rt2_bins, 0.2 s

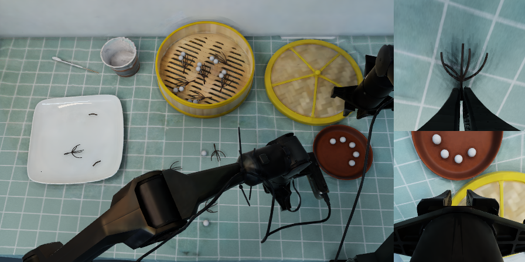R 374 -346 67, 1 0 -100, 25 97 1, 24. L 204 -146 23, 0 0 -100, -97 -26 0, 2. Camera -1 0 855, 38 3 -92, 1 -100 -3

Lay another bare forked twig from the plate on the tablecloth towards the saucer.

0 128 128 128 128 128 128 193 128 128 126 128 128 128 254
